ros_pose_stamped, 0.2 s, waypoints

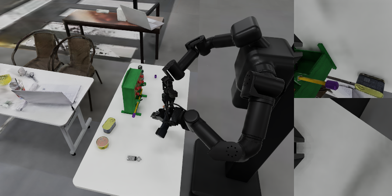R 401 4 41, -20 38 -90, 88 48 1, 19. L 480 166 131, 67 -40 -62, 71 9 70, 10. Camera 330 950 1042, 17 -70 -69, -97 -24 0
right_pose: {position: {x: 0.4008, y: 0.0037, z: 0.0406}, orientation: {x: -0.497, y: -0.840, z: -0.114, w: 0.186}}
right_gripper: {position: 0.0188}
left_pose: {position: {x: 0.4798, y: 0.1664, z: 0.1310}, orientation: {x: 0.663, y: 0.610, z: 0.122, w: 0.415}}
left_gripper: {position: 0.0097}

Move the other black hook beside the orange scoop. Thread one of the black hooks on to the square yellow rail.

right_pose: {position: {x: 0.3989, y: 0.0045, z: 0.0318}, orientation: {x: -0.494, y: -0.842, z: -0.112, w: 0.186}}
right_gripper: {position: 0.0000}
left_pose: {position: {x: 0.4797, y: 0.1665, z: 0.1310}, orientation: {x: 0.663, y: 0.610, z: 0.122, w: 0.415}}
left_gripper: {position: 0.0089}
